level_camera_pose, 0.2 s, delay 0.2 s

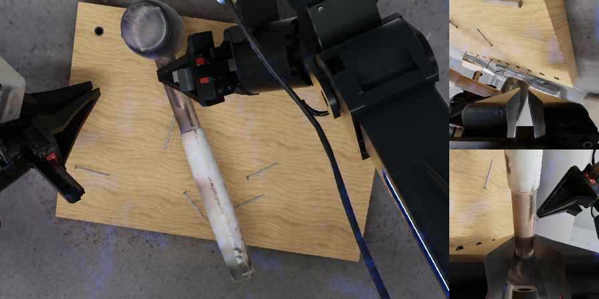R -73 612 -15, -83 54 -13, -53 -84 -12, 20. L -164 633 -36, 69 50 53, -73 43 54, 9. Camera 708, -4 99 -14, 100 5 0
R482653246417554487447416488020 L459658241569550553427543554009

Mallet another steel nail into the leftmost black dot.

R478647247413547486455412484000 L458659232557574536426565483009
